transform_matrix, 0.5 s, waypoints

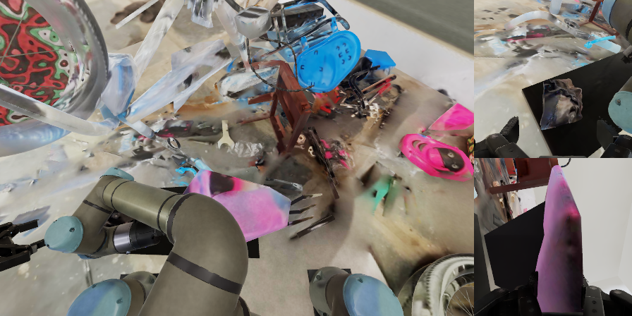R 197 108 156, 18 -98 9, -24 5 97, 46. L 181 543 146, 53 -55 -64, -56 -80 22, 88. Camera 80 -11 759, 47 -1 -88, -2 -100 0
right matrix: 0.955 -0.239 0.176 0.197 0.193 0.050 -0.980 0.108 0.225 0.970 0.093 0.156; gripper: 0.046
left matrix: 0.636 -0.558 0.533 0.181 -0.242 -0.800 -0.549 0.543 0.732 0.220 -0.644 0.146; gripper: 0.088

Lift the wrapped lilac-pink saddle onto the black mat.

right matrix: 0.955 -0.237 0.178 0.197 0.195 0.051 -0.980 0.108 0.223 0.970 0.095 0.130; gripper: 0.006
left matrix: 0.637 -0.558 0.532 0.181 -0.242 -0.800 -0.549 0.543 0.732 0.221 -0.645 0.146
